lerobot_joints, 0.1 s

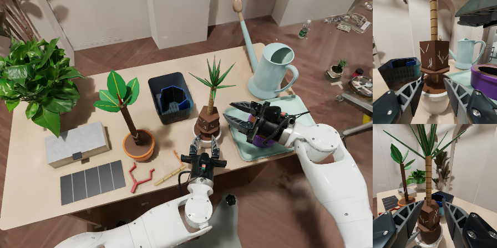R joints -102 -49 101 -102 37 7 49, 449 -213 220, 65 75 -10, 76 -65 0, 39. L joints 62 -78 -3 -84 -32 -11 57, 433 -137 98, 93 -35 -8, -35 -94 0, 39. Camera 104 0 817, 48 -10 -87, -20 -98 0
{"right_j1.pos": -102.0, "right_j2.pos": -49.4, "right_j3.pos": 101.1, "right_j4.pos": -101.6, "right_j5.pos": 37.1, "right_j6.pos": 6.5, "right_j7.pos": 48.6, "right_grip.pos": 48, "left_j1.pos": 61.9, "left_j2.pos": -78.4, "left_j3.pos": -2.8, "left_j4.pos": -84.2, "left_j5.pos": -32.2, "left_j6.pos": -11.5, "left_j7.pos": 57.5, "left_grip.pos": 48}

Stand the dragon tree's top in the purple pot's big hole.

{"right_j1.pos": -103.1, "right_j2.pos": -49.8, "right_j3.pos": 101.3, "right_j4.pos": -102.6, "right_j5.pos": 37.1, "right_j6.pos": 6.4, "right_j7.pos": 48.1, "right_grip.pos": 49, "left_j1.pos": 61.9, "left_j2.pos": -78.4, "left_j3.pos": -2.8, "left_j4.pos": -84.2, "left_j5.pos": -32.2, "left_j6.pos": -11.5, "left_j7.pos": 57.5, "left_grip.pos": 49}
